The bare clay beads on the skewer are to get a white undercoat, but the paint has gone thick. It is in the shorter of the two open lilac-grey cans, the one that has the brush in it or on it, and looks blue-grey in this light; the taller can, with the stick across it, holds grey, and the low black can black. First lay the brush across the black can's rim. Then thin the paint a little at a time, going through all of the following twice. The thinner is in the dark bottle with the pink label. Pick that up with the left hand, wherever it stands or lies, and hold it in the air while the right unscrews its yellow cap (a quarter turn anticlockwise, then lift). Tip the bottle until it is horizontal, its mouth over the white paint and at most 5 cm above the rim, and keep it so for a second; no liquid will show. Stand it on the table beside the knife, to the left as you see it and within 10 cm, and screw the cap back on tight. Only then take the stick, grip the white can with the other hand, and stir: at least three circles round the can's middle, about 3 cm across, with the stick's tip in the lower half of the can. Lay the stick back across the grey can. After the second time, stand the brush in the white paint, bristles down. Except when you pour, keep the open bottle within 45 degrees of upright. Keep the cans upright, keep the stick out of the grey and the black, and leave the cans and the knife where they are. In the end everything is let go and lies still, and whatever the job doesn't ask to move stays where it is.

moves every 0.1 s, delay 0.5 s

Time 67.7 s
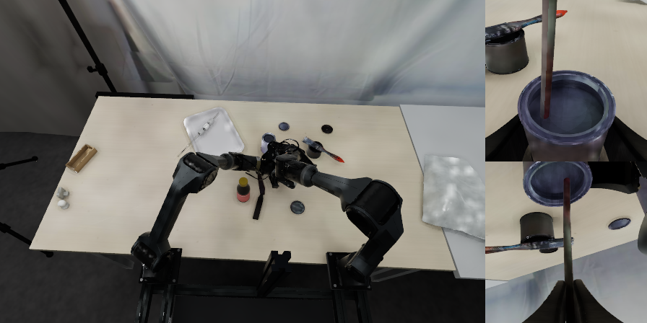C559 R549697381534566567418487556006 L549726378594533508509500400057

R510498499497500491496
R510498502501500490496
R507500506505500492496
R505501509507500493496
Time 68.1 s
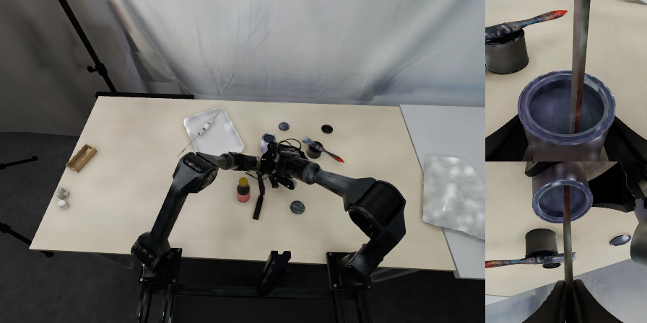C559 R548698379533574559417492556006 L549726378594533508509500400057

R502504509508501496496
R500504509509501499496
R496505508507500504496
R492506507506500507496
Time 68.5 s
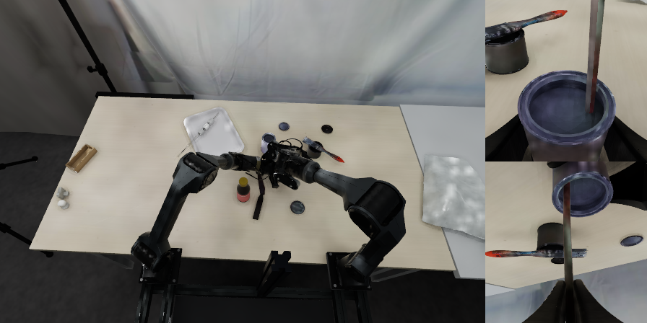C559 R551696379539570560417499556006 L549726378594533508509500400057

R489508503501499510496
R488508500498499511496
R490507496494498509496
R493505493491499508496
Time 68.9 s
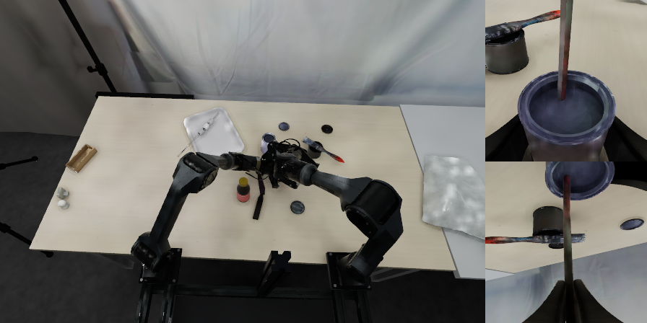C559 R552695381541563566418495557006 L549726378594533508509500400057

R497504492489499504496
R499502492489499501496
R502500494491499497496
R507498495493499493496
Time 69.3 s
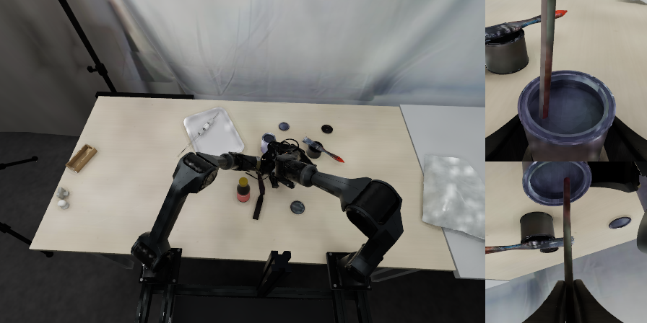C559 R549697382535566567418487556006 L549726378594533508509500400057

R508493501499500493496
R507490505504501494496
R502479507506501498496
R498468507506500501496
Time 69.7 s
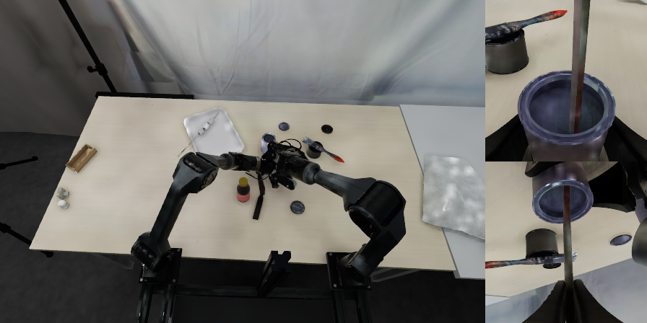C559 R549698379533574559418491556006 L549726378594533508509500400057

R497459505504500502496
R498454503
R499469500
R500485499
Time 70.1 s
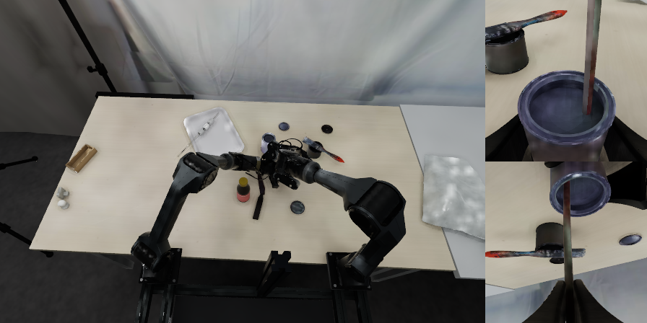C559 R551695379538571560417497556006 L549726378594533508509500400057

R499497499
hold
hold
hold
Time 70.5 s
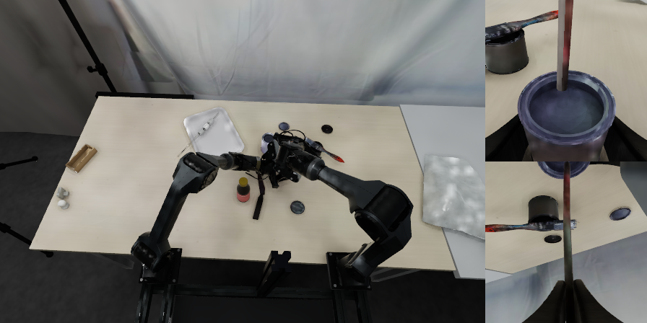C559 R550682381537568563417493556006 L549726378594533508509500400057

hold
hold
hold
hold
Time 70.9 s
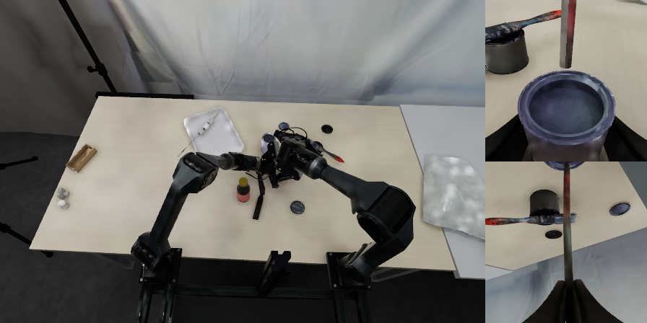C559 R551681380537568563417494556006 L549726378594533508509500400057

hold
R505499509500503503496 L500500500500500500532
R510497517499505507496 L500500500500500500532
R514496526499509512496 L500500501500500500527
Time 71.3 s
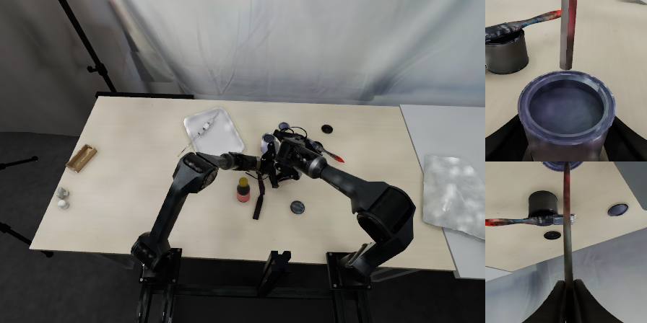C559 R550681380536569563417493556006 L549726378594533508509500400057

R514497531498510516496 L501499502501500500508
R510500531497511519496 L495495501
R507502529497511521496 L490492500
R503505525496511521496 L486489499
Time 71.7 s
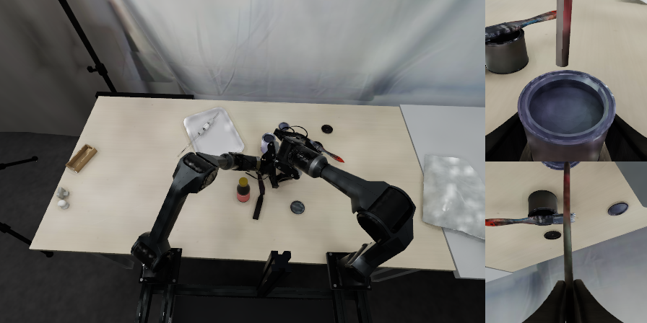C559 R552680382537570561419491558006 L548727378594533508509500400080

R501507522496511521496 L484486500
R499508519495511521496 L484485500
R498510517495512521496 L485486499
R496511515494512521496 L487487499
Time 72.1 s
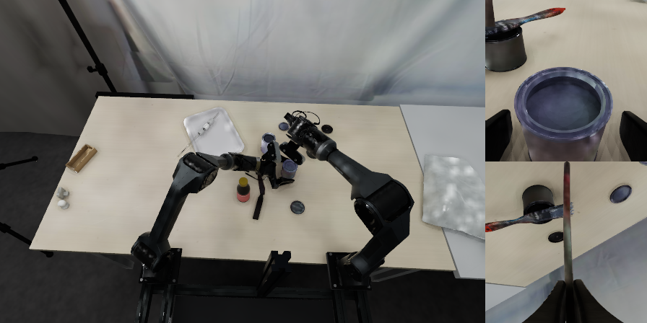C559 R558679391532578554432479570006 L548727377594534508509499400087

R496512512493512521496 L487488499
R494514510492511521496 L489488499
R493514509492511522496 L489489499
R491516508491511522496 L490489498
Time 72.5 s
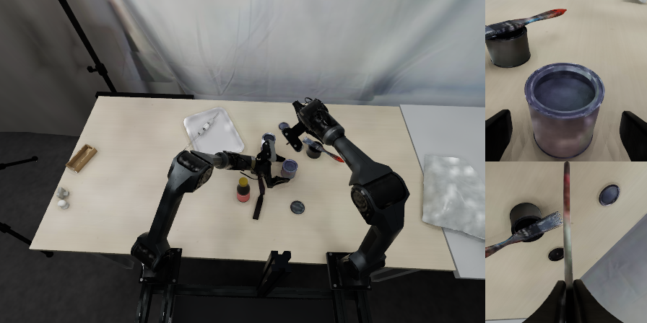C559 R559680398519586547448468579006 L542724377594534508509498400087

R490516507491511522496 L491490499
R488517506491510522496 L494492499
R486517506491510522496 L497494500
R485518505490510522496 L499495500
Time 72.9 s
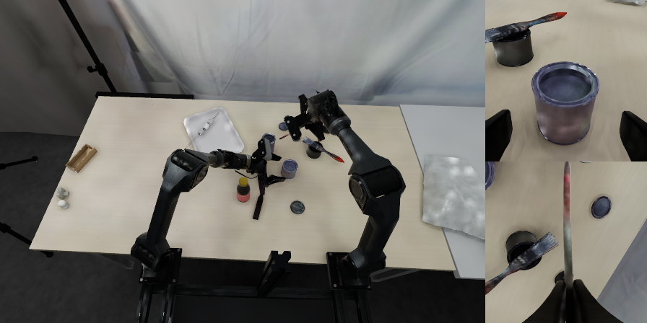C559 R558684401505592539467465588006 L538721377594534508509498400087

R484519505490510522496 L500495500
R483520503489510522496 L500495500
R483520503489510522496 L500495500
R481522502489509522496 L500496500
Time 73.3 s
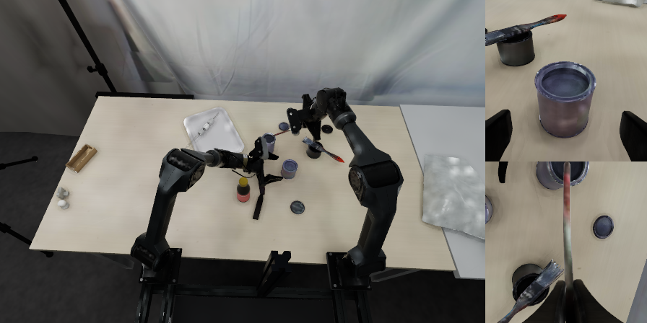C559 R555689403486594530485468594006 L536720377594534508509498400087

R481523502489509522496 L500498500
R480527501489509522496
R481526501491508520496
R486520502494506515496
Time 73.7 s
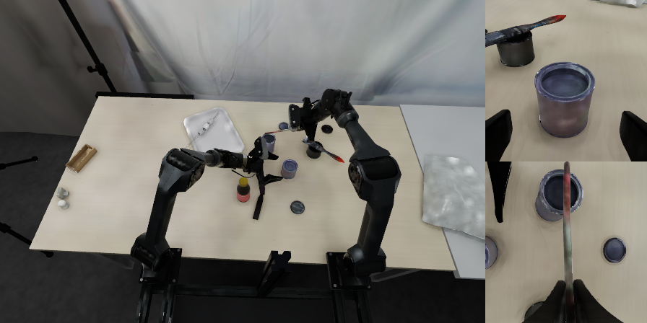C559 R550696404467592522502477597006 L536719377594533508509499400087

R489517502495505511496
R491515502496504509496
R493516502497504507496
R494515502497504506496
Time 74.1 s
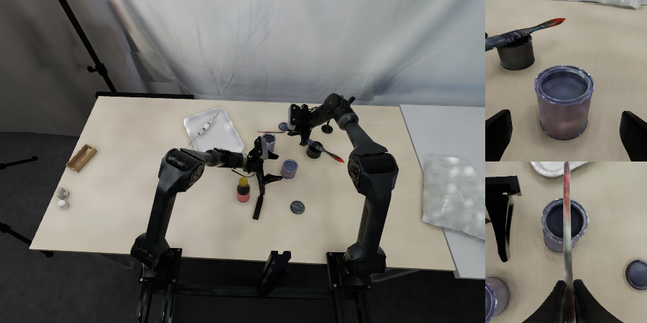C559 R544703404448584515514491599006 L536719377594533508508500400087

R497513502498503504496
R499512502499503502496
R500512502
R501513502
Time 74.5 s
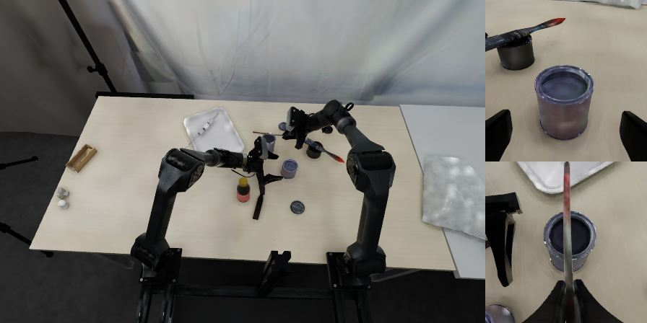C559 R540708404439578513518498598006 L536719377594533508508500400087

R501512502
R500509501
R500506501
R500505501
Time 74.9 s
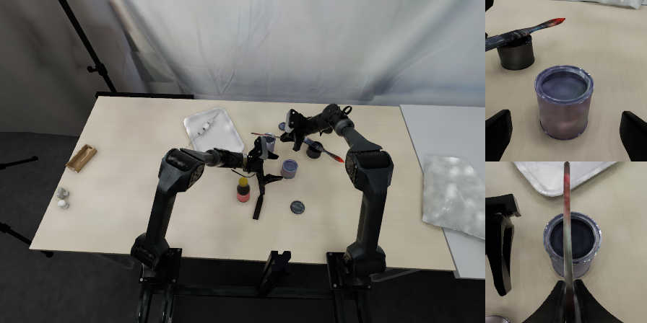C559 R539711404437577513520500598006 L536719377594533508508500400087

R500504501
R501504501
R500504501
R500503501
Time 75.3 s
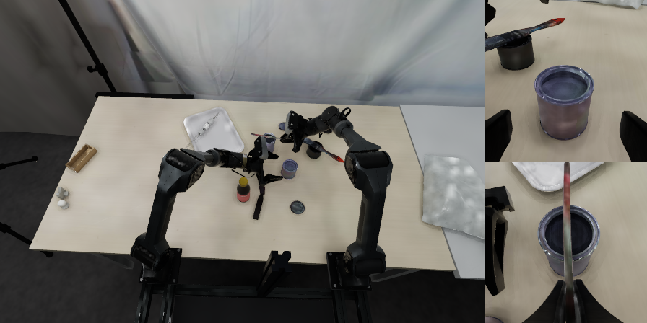C559 R539713404438577514520499598006 L536719377594533508508500400087

hold
hold
hold
hold
R500500500500500501526 L501496500503500502500
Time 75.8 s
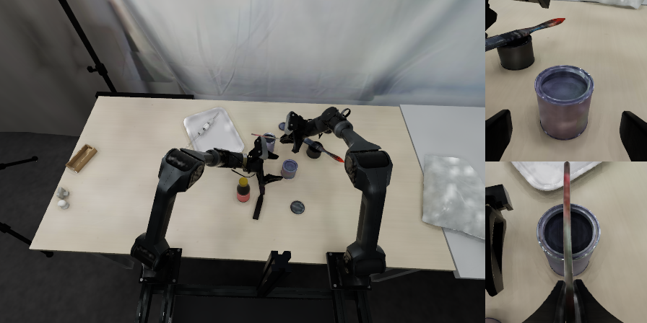C559 R540714405438577514522499598006 L536719377594533508508500400087

R500500500500500501526 L503492500506501504500
R500500500500500500518 L505486500512502509500
R501500500 L506484500516503513500
R504495499 L508482497520503515500
R507490499 L509481497521503515500
R508486498 L509481496522503515500
